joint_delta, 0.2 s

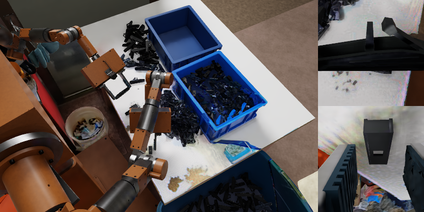R joints 139 -107 -121 -52 0 138 -24, 328 -140 30, -39 -47 -79, 79 -61 -3, 27. L joints -102 -61 139 -126 -52 60 25, 364 105 116, 9 -79 -60, -99 -13 2, 76. Camera 113 -465 988, 32 40 -86, 78 -63 0

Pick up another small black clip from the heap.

R503499501497500506499499 L501501500498502497505484
